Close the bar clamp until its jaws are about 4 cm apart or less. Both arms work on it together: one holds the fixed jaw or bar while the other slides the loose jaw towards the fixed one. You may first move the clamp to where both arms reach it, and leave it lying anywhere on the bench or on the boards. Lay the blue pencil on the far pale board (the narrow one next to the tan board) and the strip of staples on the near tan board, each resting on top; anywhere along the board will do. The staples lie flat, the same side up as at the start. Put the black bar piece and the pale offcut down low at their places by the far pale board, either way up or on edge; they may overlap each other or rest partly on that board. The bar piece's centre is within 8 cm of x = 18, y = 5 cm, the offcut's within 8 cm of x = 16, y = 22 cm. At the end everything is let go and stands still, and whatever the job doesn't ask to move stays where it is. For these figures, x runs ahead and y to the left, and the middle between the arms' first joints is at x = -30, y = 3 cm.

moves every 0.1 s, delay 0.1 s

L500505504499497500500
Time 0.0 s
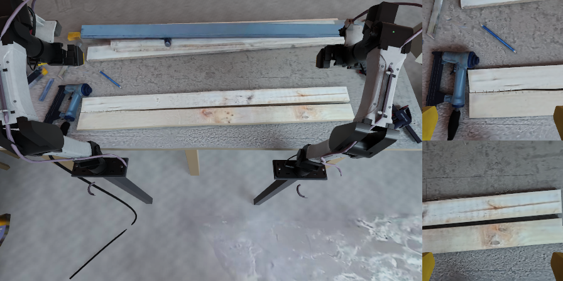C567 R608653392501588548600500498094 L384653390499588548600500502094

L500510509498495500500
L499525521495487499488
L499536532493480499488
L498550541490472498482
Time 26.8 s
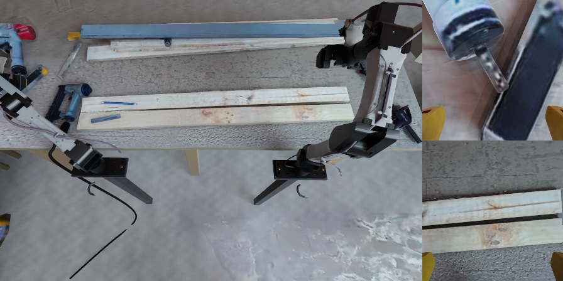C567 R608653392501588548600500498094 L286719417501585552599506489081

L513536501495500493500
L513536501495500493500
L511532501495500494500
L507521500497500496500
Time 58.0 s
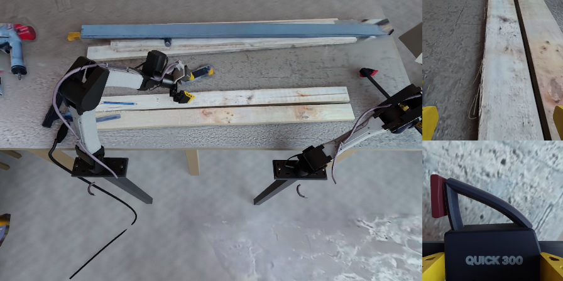C567 R714711372518598496539489409069 L487708404589545507508499400093

R509471522515501494490
R505474520514501496490
R502480516511500497490
R499487511508500499490
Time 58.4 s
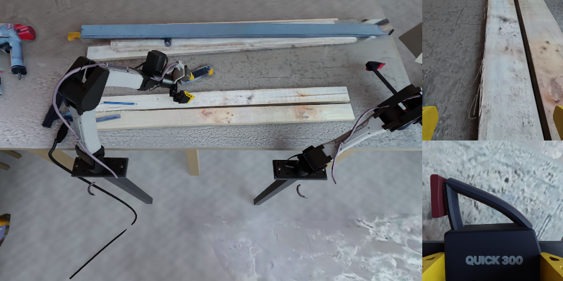C567 R717706376523597504538495408069 L487708404589545507508499400093

R498489506505500500490
R498489504503500499490
R499489502
R500491500
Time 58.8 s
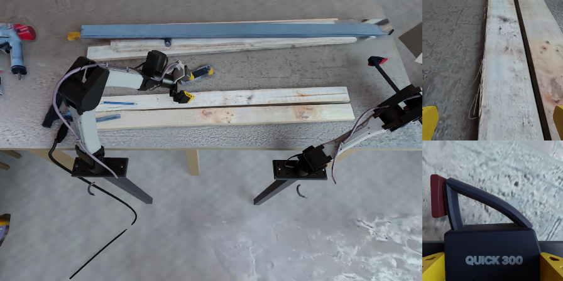C567 R716706378522597508538499407069 L487708404589545507508499400093

R500491500
R500492500
R500493500
R500495499
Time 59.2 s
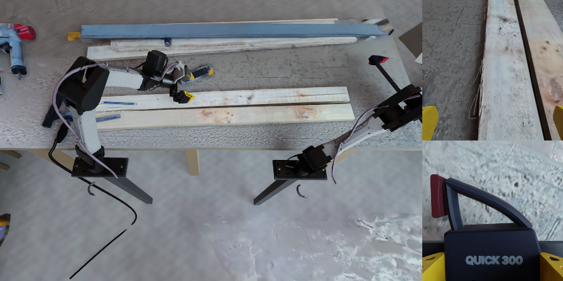C567 R716704378523597508538499407069 L487708404589545507508499400093

R494499500500498500490
R487502502500496501490
R473505504499493501490
R462508508499489502490
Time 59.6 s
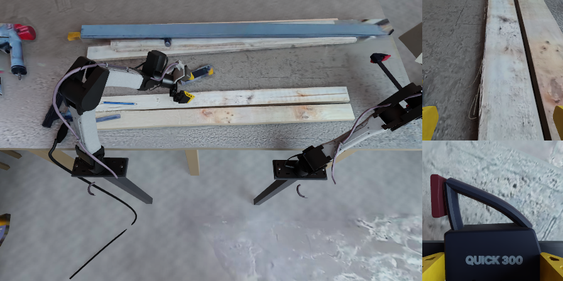C567 R715701377526596510538499408069 L487708404589545507508499400093

R444511513498483503490
R431512517498478504490
R421514519497475504490
R419514519497473504490
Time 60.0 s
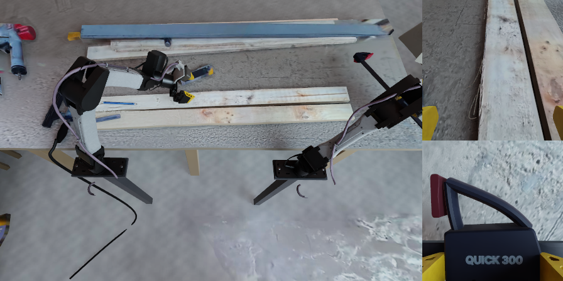C567 R696700381525596514553499415069 L487708404589545507508499400093

R419516518497474504490
R420518516497474504490
R421520514497475504490
R420521513496476505490
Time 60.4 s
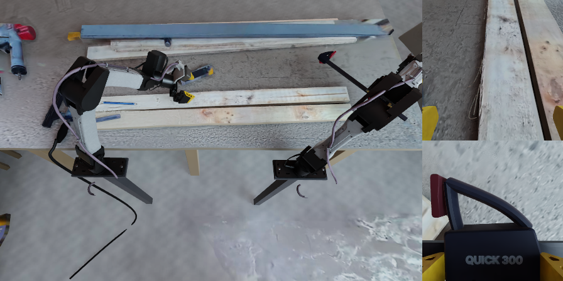C567 R670698388521595521573499432069 L487708404589545507508499400093

R420522513495476505490
R420523513495476504490
R421524512495476504490
R421524510494477504490
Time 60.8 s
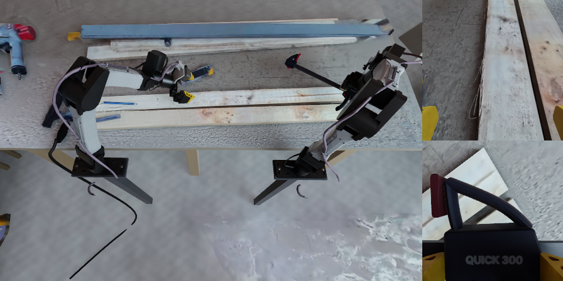C567 R644697394516595527589498454069 L487708404589545507508499400093

R422524510494478504490
R423524509493479503490
R424525509493480503490
R425525508492481502490
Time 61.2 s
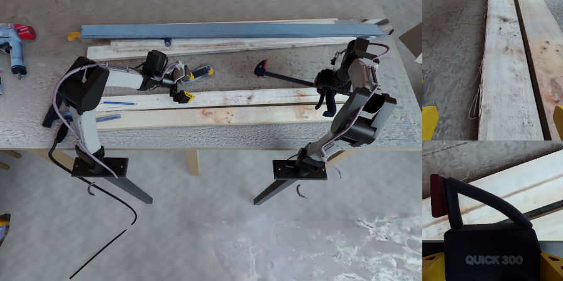C567 R617697400507595531598499481069 L487708404589545507508499400093

R428527506492483501490
R431529505492485500490
R439534501492490499490
R446541499491494498490
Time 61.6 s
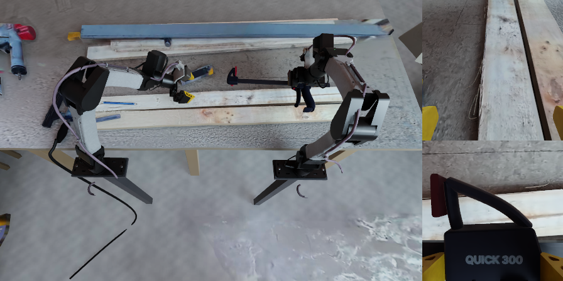C567 R591697404498594534600501504069 L487708404589545507508499400093

R456549496489499498490
R464556493488502497490
R474556490487504495490
R481552490488505494490
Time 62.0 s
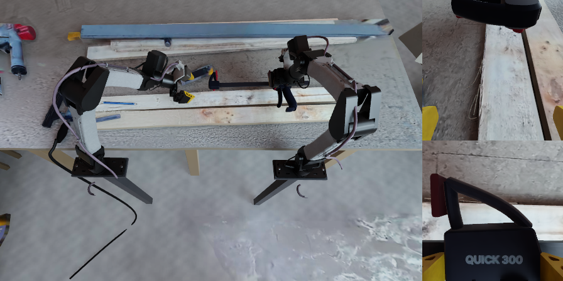C567 R575702405494594534599503510069 L487708404589545507508499400094

R489546492490505494490
R495542493491505495490
R501538493490504494490
R504537493490503494490
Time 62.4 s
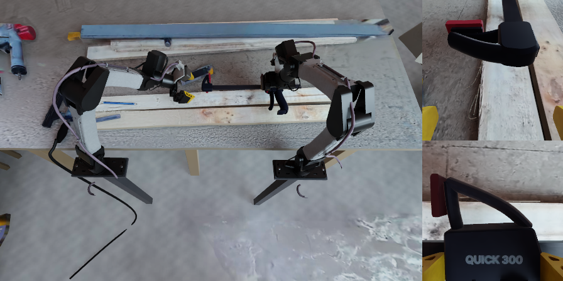C567 R571705404494594533600504508069 L487708404589545507508499400094

R505536493490502494490
R505534493491502494490
R505534493491502494490
R505534493491501494490
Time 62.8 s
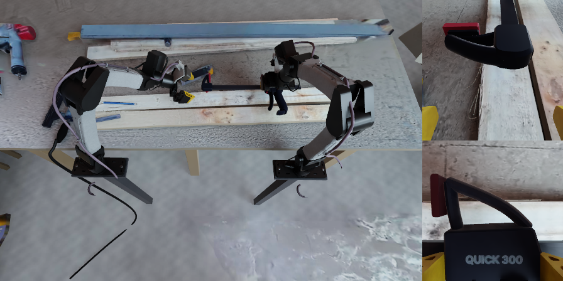C567 R571706404495594532600504507069 L487708404589545507508499400094

R505531493492501494490
R505523494494500495490
R502512498497500497490
R500504501
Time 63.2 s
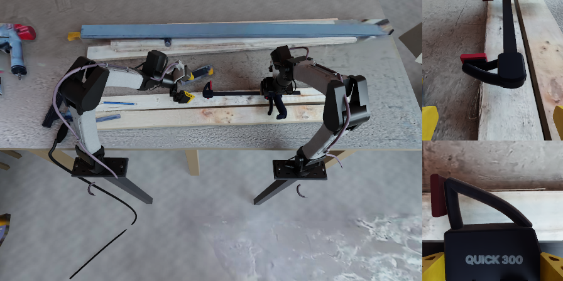C567 R573713402500597525600498505069 L487708404589545507508499400094

R499500502
R499500501
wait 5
L504503501
L509504502
R499499501 L522510505500502500500
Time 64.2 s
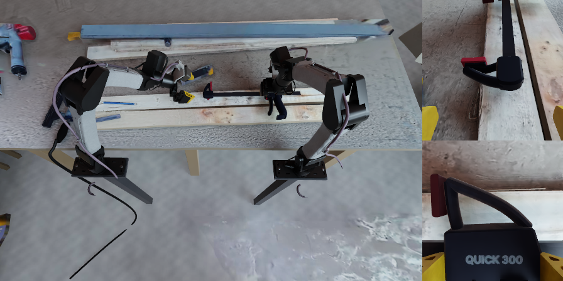C567 R573714402500597525600498505069 L487708405589545507508500400094

R499499501 L533518508
L539530505497503502500
R499498501 L539539499495502504500
R499498501 L533535498495501503500
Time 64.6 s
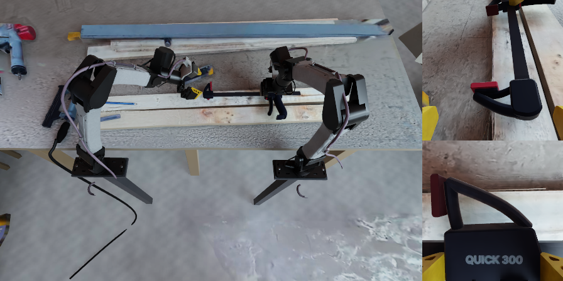C567 R573714402500597525600498505069 L498709408590543506505503400094

R499498501 L529529499496500503500
R499498501 L521525498496499503500
R499498501 L516524497496499503500
L510524496496499503500
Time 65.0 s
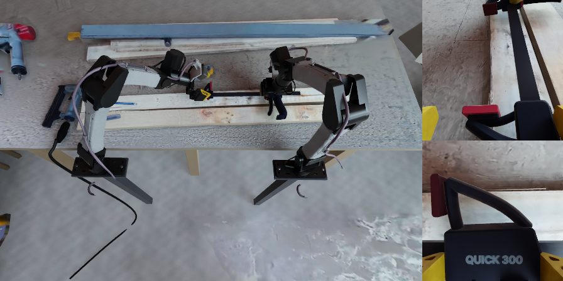C567 R572714402500597525600498506069 L505711409590543506505502400094

L507523496496500503500
L505523496496500503500
L505523496497500503500
L504524495496500503500
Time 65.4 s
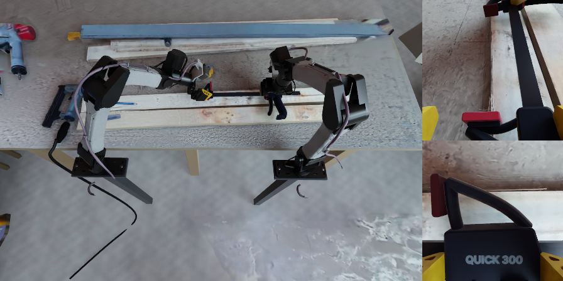C567 R572714403500597525600498506069 L506711409590543506506502400094

L504524495496500503500
L503523495496500503500
R497498501 L501518496497500503500
R496497501501501503490 L499513497
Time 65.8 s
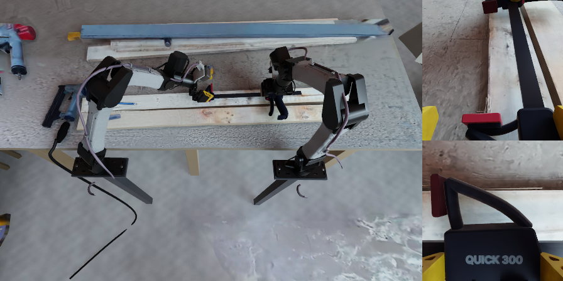C567 R574714402503597525600496507069 L507713409590543505505500400094

R495497501500501504490 L498511498
R495497501501501504490 L498511498
R495497501501501503490 L499488500503500500500
R495497501500501503490 L500464502506500497500
R495497501500501503490 L496458500506500497500
R496497501501501503490 L491452499506500497500
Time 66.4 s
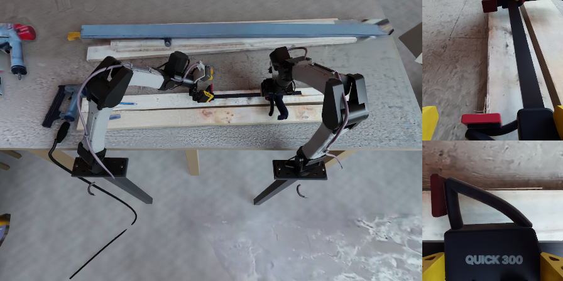C567 R573714402502597525600497507069 L507713409589545505506499400094

R497498501 L484460498506500497500
L477470498505501497500
R508501498500500495490 L476488495501501499500
R511502498500499494490 L476500497499501500500
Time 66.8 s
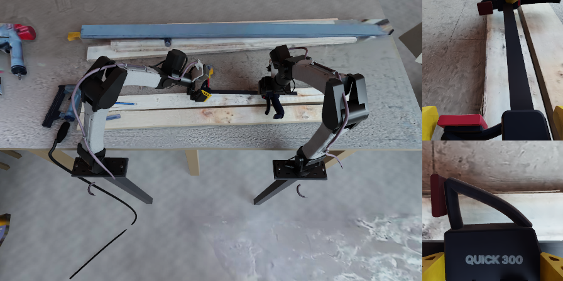C567 R570713403495597525600504505069 L503711407588547505506500400094

R511502499501499494490 L483494497
R510502499500499494490 L490486497501502497500
R508502498500499495490 L494482497501502496500
R506502497500499497490 L494481497501502496500
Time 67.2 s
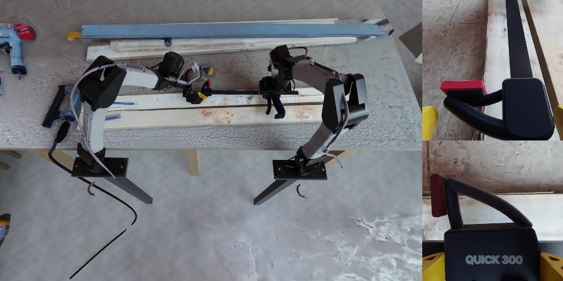C567 R571713403498597526600500505069 L500715407587549506507499400094

R504502498 L494481497501502496500
R502502497 L495480498501502496500
R501502497 L496479499502502496500
R501502497 L498479500503502496500
